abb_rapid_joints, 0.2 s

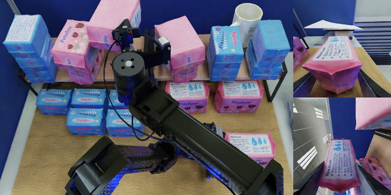R joints 49 129 128 4 42 89, 509 97 374, 99 13 -1, -1 1 -100, 70. L joints -44 139 83 43 43 14, 337 -196 60, 2 -99 -16, -100 -1 -2, 88. Camera 5 -5 859, 54 8 -83, 5 -100 -6
T_ROB_R: MoveAbsJ [49.1,128.5,127.7,3.6,42.0,88.8], vmax, fine, tool0;
T_ROB_R: g_MoveTo 70.3;
T_ROB_L: MoveAbsJ [-44.4,139.1,83.0,43.2,43.3,13.9], vmax, fine, tool0;
T_ROB_L: g_MoveTo 88.3;

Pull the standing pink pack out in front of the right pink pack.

T_ROB_R: g_MoveTo 29.4;
T_ROB_L: MoveAbsJ [-43.4,137.4,80.0,44.2,44.3,14.4], vmax, fine, tool0;
T_ROB_L: g_MoveTo 88.6;
